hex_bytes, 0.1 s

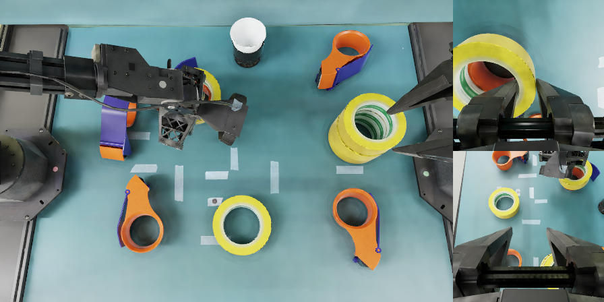R 199 355 128, -71 70 0, 1 1 100, 44. L -108 617 256, -5 98 19, -31 17 -94, 20. Camera 679, -4 96 28, 100 4 0

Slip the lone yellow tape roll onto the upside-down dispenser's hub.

80080080080080080049C7F67F580178C8537F8FFF
